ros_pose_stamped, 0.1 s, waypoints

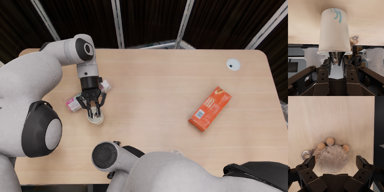R 238 31 38, 1 3 -100, -98 19 0, 85. L 437 113 104, -91 -8 -40, 8 -100 1, 23. Camera 191 -74 890, 37 -4 -93, -7 -100 2
right_pose: {position: {x: 0.2380, y: 0.0310, z: 0.0380}, orientation: {x: -0.637, y: 0.771, z: 0.010, w: 0.014}}
right_gripper: {position: 0.0850}
left_pose: {position: {x: 0.4368, y: 0.1131, z: 0.1043}, orientation: {x: 0.836, y: 0.033, z: -0.547, w: 0.026}}
left_gripper: {position: 0.0226}

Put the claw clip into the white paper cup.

right_pose: {position: {x: 0.2382, y: 0.0330, z: 0.0240}, orientation: {x: -0.637, y: 0.770, z: 0.010, w: 0.014}}
left_pose: {position: {x: 0.4361, y: 0.1151, z: 0.0978}, orientation: {x: 0.838, y: 0.031, z: -0.545, w: 0.022}}
left_gripper: {position: 0.0363}
